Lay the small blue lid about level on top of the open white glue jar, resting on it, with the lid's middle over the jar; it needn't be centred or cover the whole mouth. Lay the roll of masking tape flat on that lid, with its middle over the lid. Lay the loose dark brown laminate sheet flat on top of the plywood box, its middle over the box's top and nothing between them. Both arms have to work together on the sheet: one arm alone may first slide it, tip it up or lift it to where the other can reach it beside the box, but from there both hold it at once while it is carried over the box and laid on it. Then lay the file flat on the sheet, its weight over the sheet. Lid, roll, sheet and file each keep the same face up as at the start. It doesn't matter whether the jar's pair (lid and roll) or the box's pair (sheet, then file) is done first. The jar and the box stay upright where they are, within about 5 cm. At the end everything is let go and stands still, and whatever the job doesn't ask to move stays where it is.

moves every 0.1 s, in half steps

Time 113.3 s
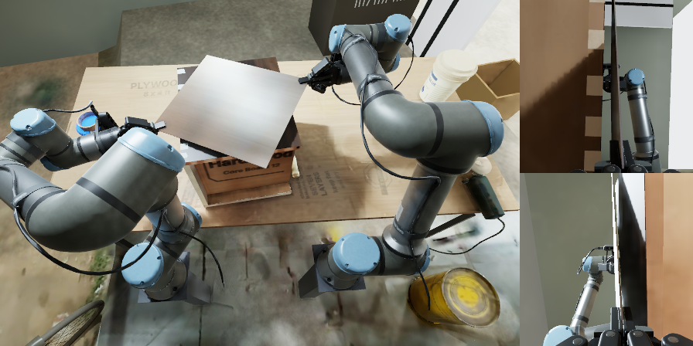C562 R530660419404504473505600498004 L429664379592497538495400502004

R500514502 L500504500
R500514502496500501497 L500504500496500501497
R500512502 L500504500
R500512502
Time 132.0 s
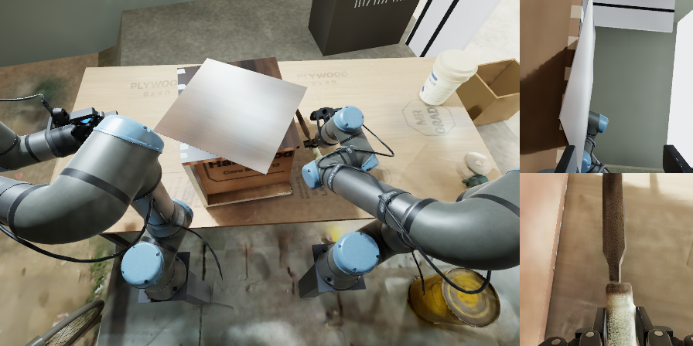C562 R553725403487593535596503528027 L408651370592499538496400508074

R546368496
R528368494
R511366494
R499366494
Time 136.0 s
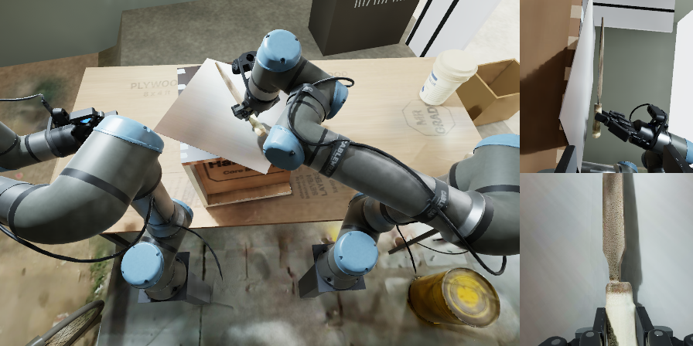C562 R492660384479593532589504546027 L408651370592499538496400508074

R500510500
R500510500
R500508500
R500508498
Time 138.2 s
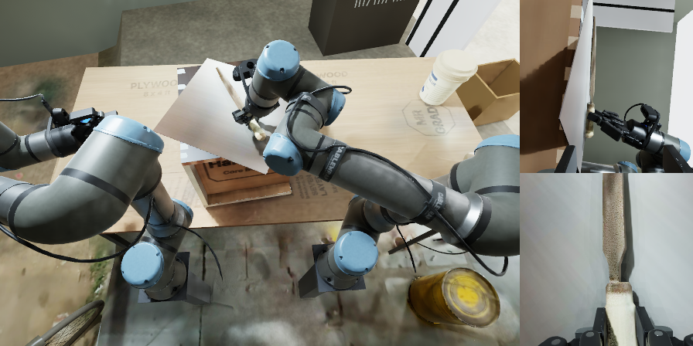C562 R492665383479593532589504546027 L408651370592499538496400508074

R500500500500500500514
R500500500500500500514
R500500500500500500508
hold
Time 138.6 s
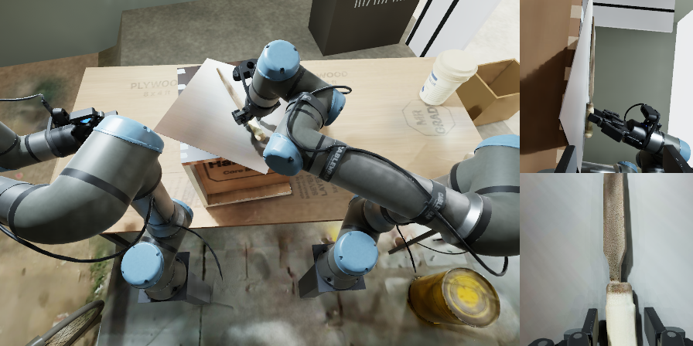C562 R492665383479592532589504546041 L408651370592499538496400508074

hold
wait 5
R510454484
R519408467
R526370456
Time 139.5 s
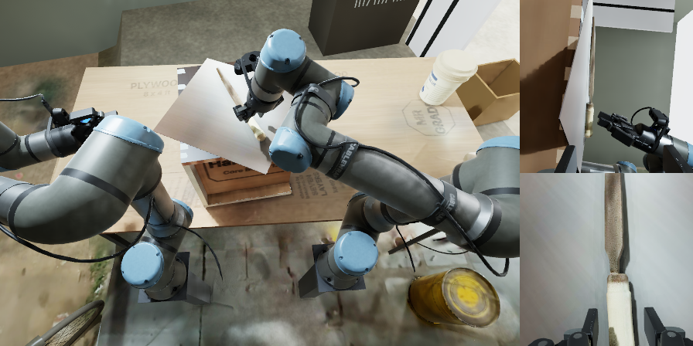C562 R494655380480593532589504546041 L408651370592499538496400508074

R526374456
R516418473
R507464487
hold
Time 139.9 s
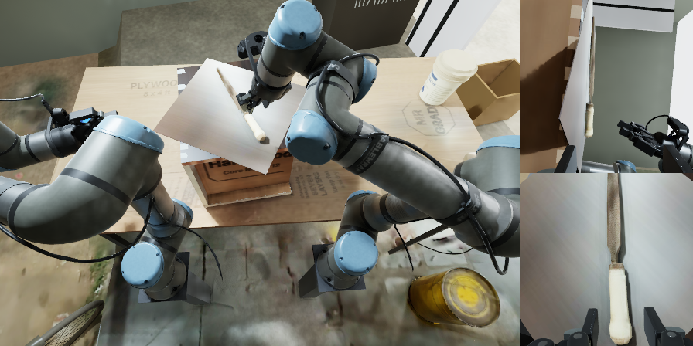C562 R497642376479592532589504546041 L408651370592499538496400508074

hold
hold
hold
hold
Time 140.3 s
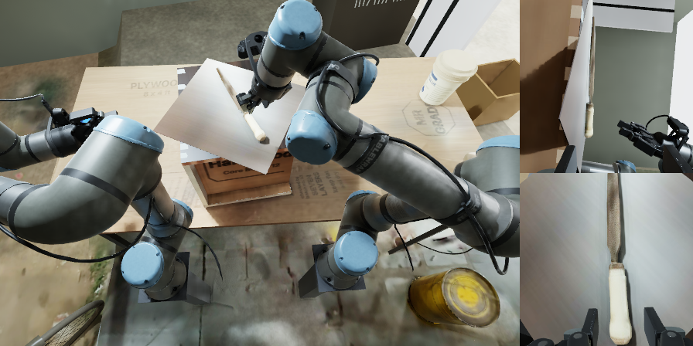C562 R497642376479592532589504546041 L408651370592499538496400508074

hold
hold
hold
hold
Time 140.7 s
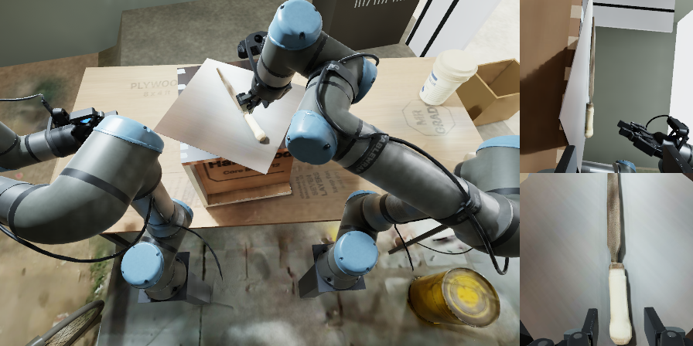C562 R497642376479592532589504546041 L408651370592499538496400508074

hold
hold
hold
hold
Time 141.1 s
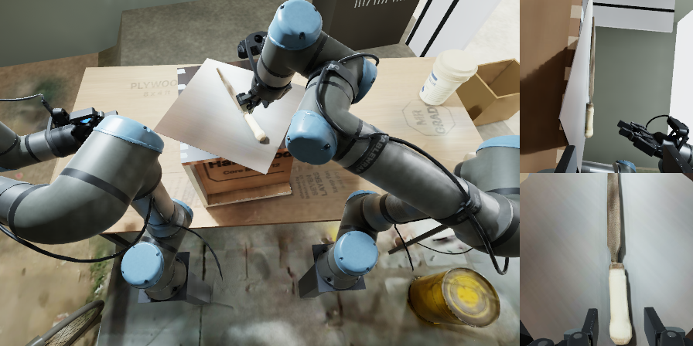C562 R497642376479592532589504546041 L408651370592499538496400508074

done
